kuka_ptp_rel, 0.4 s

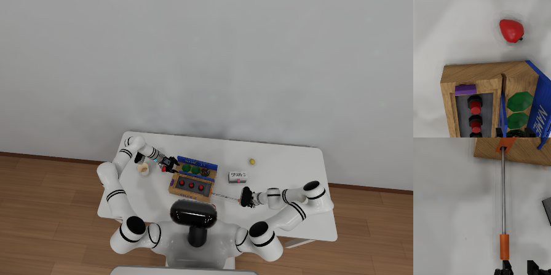R joints 49 52 -5 110 36 -19 -164, 266 -264 82, 23 19 -95, 96 -21 18, 27. L joints -60 -75 140 46 59 70 -260, 407 154 175, 1 -52 -86, 97 -21 14, 34. Camera -112 -28 1396, 51 1 -86, 4 -100 1

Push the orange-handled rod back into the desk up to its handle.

R: PTP_REL {A1 -2.92, A2 4.31, A3 1.31, A4 -3.82, A5 -2.24, A6 -0.70, A7 0.21}
R: GRIP(28.0)
L: PTP_REL {A1 0.01, A2 0.00, A3 0.00, A4 0.05, A5 0.00, A6 -0.01, A7 0.00}
L: GRIP(33.7)
